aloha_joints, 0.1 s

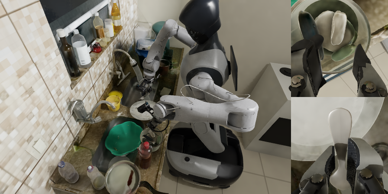R joints 33 -87 -31 -95 30 8 42, 360 111 241, 10 33 -94, 94 -33 -2, 12. L joints 21 36 -23 -134 -6 -25 -57, 229 407 302, 24 -16 -96, -56 -83 0, 29. Camera 136 983 1129, 17 -69 -71, -97 -25 1
[0.364, 0.633, -0.397, -2.338, -0.109, -0.432, -1.002, 0.24, 0.584, -1.522, -0.537, -1.659, 0.526, 0.143, 0.735, 0.10]

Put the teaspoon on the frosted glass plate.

[0.364, 0.633, -0.397, -2.338, -0.109, -0.432, -1.002, 0.25, 0.546, -1.632, -0.518, -1.575, 0.539, 0.155, 0.752, 0.00]
